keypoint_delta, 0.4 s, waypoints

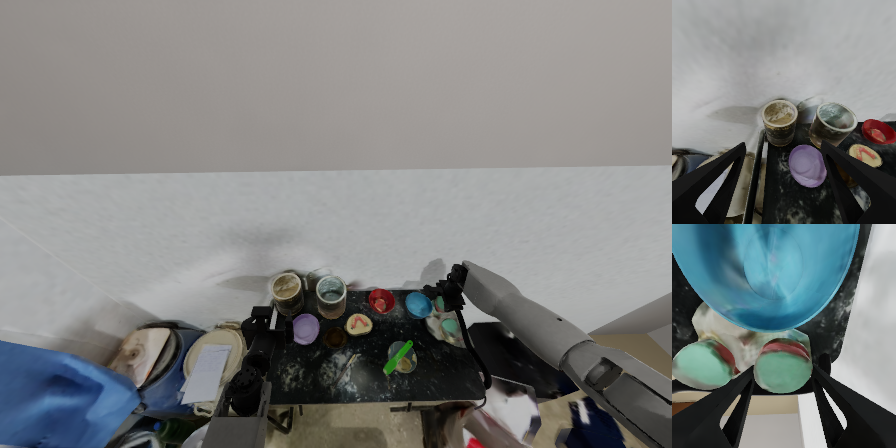R 452 835 435, 0 100 1, 3 -1 100, 66. L -183 629 289, 0 37 93, 100 0 0, 89. Base. Camera 897, 0 67 74, 100 0 0

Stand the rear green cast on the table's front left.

R496464493504499536494501454 L498521489537488485539495518 B500500500
